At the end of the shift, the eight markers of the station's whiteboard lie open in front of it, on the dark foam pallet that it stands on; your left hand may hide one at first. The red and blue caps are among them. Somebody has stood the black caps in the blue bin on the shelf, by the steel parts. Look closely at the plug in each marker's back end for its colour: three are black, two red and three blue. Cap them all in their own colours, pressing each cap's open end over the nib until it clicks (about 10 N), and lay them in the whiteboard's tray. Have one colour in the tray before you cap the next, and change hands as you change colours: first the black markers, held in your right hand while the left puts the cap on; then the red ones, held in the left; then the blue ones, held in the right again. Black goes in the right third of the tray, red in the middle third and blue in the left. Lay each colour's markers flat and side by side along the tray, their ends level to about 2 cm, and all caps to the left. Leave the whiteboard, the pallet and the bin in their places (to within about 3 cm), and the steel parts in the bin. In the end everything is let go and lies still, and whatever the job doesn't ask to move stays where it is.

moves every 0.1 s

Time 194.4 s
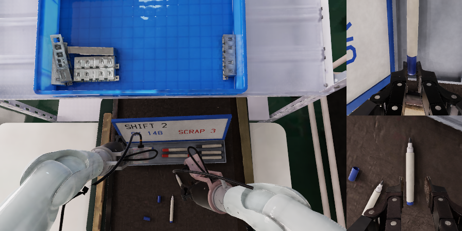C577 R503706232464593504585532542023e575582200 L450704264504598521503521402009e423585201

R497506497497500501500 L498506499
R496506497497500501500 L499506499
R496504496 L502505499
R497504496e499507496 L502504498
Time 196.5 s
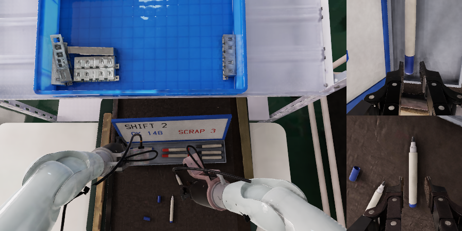C577 R501708231462593501585534541023e572586199 L450704263505598521503520402018e423586200

L504476489499495500500
L508471480497490500500
L515484474496491500500
L517499475496490500500
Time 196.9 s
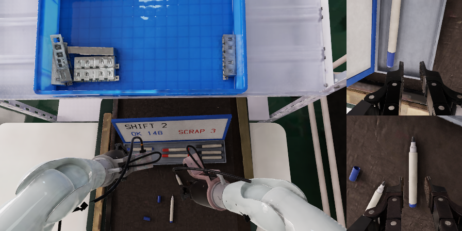C577 R501708231462593501585534541023e572586199 L454697254503599517518516403018e421583201

L519508473496491499500
L522508470495492499500
L522506469495490500500
L522505472496490500500
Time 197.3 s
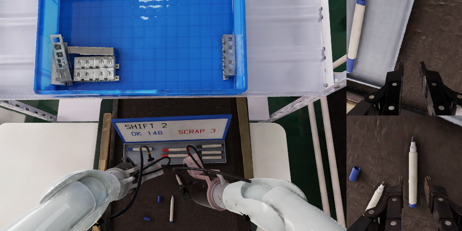C577 R501708231462593501585534541023e572586199 L461700243501599511533510406018e424586200

L523504471496491500500
L522504469495490500500e511501504
L522503472495491500500e510498505
L521500476496489500500
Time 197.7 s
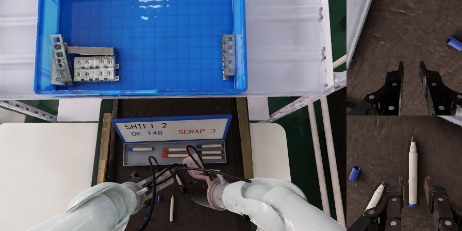C577 R501708231462593501585534541023e572586199 L469701230500600504548503413018e428588201

L521498477497486500500
L519499476497485500500
L516499479497485500500e509495506
L513500483497485501500e508492507
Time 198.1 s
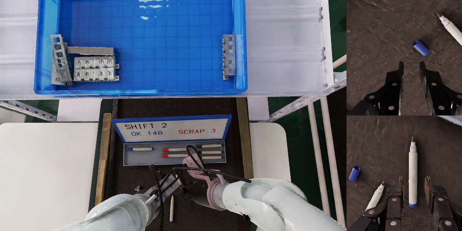C577 R501708231462593501585534541023e572586199 L475701220499600499568500427018e431588202

L511499490499485501500
L509501494500484500500
L506504493500484500500
L503505496500484501500e502496503
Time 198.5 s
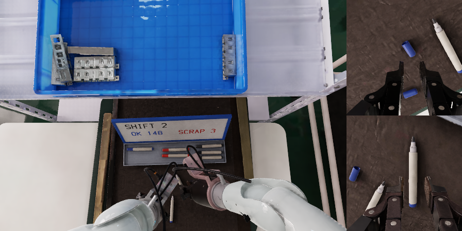C577 R501708231462593501585534541023e572586199 L478702217499600498584500445018e433589202

L503506497500484501500e502493505
L502504503501484500500
L501504503501484500500
L499506501501483500500
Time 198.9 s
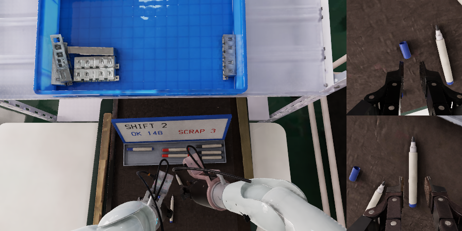C577 R501708231462593501585534541023e572586199 L479703217500600498593500464018e433588203

L499507500501483500500
L498507499501483500500e498500500
L499507499501483500500e499499500
L499504502501490500500
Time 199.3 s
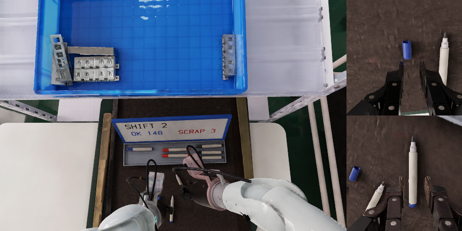C577 R501708231462593501585534541023e572586199 L479706217500600499600500490018e432589202

L499503503501496500500
L499502501
hold
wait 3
R499504499 L500500501500499500506
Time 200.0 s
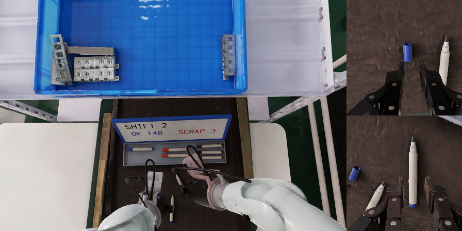C577 R502708231462593501585534541023e572586199 L479707217500600500600500493018e432590202

R498508498 L500500501500499500506
R495514498 L498503501500499500505
R493516499 L497506501500498500500
R492513499 L495506500
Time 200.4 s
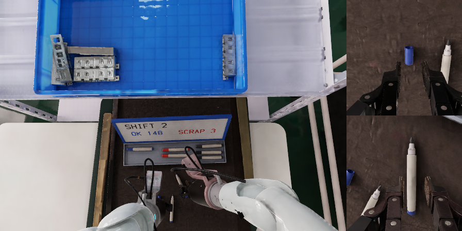C577 R500713231463593501585534541023e569589198 L478708218500600500600500495024e432590201

R494508499 L497508499
R497504500 L498509500
R498502500 L499509499
R498502499 L501508498
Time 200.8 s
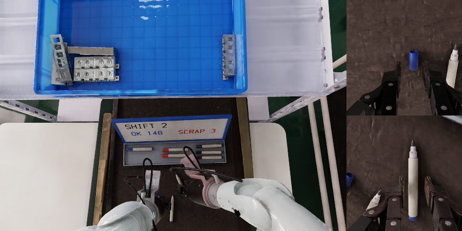C577 R499714231462593501585534541023e567590197 L477711218500600500600500495024e432592200

R498503499 L501508498
R498503499 L501509498
R499503498 L501508499
R499503497 L501504499
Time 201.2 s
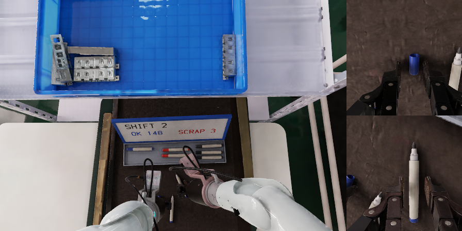C577 R499714231462593501585534541023e567590197 L477714218500600500600500495024e433593200

R500503497
R500503497
R500503497
R500503497
R500503497
R500503497
R500503497
R500503497
R500503497
R500503497
R500503497
R500503497
R500503497500499500476 L500500500500499500476
